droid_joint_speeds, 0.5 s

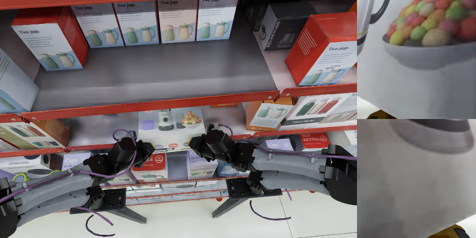R joints 58 55 17 3 7 88, 170 -71 89, 53 63 -57, -28 -51 -82, 0. L joints -56 52 16 -2 -6 -86, 166 85 80, 52 -60 -61, 28 -56 78, 0. Camera -155 -6 840, 51 -3 -86, -8 -100 -2

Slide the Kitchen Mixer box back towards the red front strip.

[-0.15, 0.41, -0.01, 0.58, 0.07, -0.09, 1.00, 0.15, 0.43, -0.01, 0.58, -0.08, 0.09, 1.00]
